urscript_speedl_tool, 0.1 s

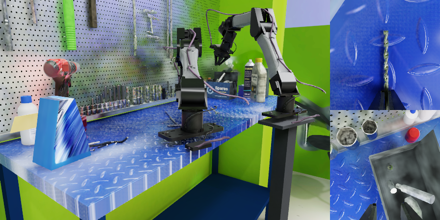R 306 35 1462, -26 86 45, 84 -3 55, 20. L 99 227 1283, -1 94 34, 100 1 0, 3. Camera 241, 0 21 98, 100 1 0

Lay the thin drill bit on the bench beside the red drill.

speedl(in_tool([0.000, 0.000, 0.000, 0.00, 0.00, 0.00]), a=5) # right
rq_move(202) # right
speedl(in_tool([-0.016, -0.005, -0.131, 0.03, -0.01, 0.02]), a=5) # left
rq_move(255) # left
